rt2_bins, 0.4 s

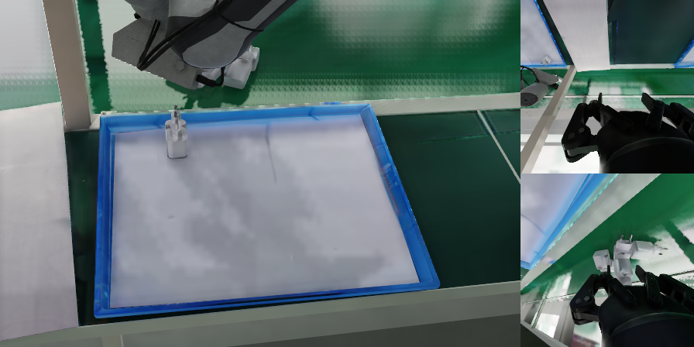R 656 -80 56, 48 -37 -80, 62 79 1, 60. L 352 435 404, 50 0 -87, 1 100 0, 88. Camera -241 30 706, 67 -17 -72, -16 -98 8

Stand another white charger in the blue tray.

0 129 128 127 128 128 128 82 128 128 128 128 128 128 0
